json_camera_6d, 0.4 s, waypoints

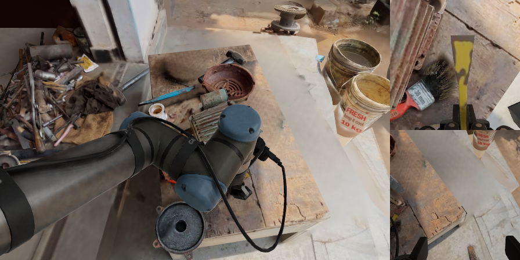R 339 101 344, 20 11 97, 91 34 -22, 87. L 91 168 692, 6 59 81, 67 58 -47, 10. Camera 781, 0 -56 -83
{"right": {"position": [0.339, 0.101, 0.344], "rotation": [0.354, -0.935, 0.032, 0.914, 0.339, -0.222], "gripper": 0.087}, "left": {"position": [0.091, 0.168, 0.692], "rotation": [0.740, -0.567, 0.362, 0.670, 0.577, -0.467], "gripper": 0.010}}

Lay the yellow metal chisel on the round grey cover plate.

{"right": {"position": [0.339, 0.100, 0.344], "rotation": [0.354, -0.935, 0.032, 0.914, 0.339, -0.222], "gripper": 0.087}, "left": {"position": [-0.026, 0.246, 0.697], "rotation": [0.681, -0.609, 0.406, 0.732, 0.561, -0.386], "gripper": 0.000}}
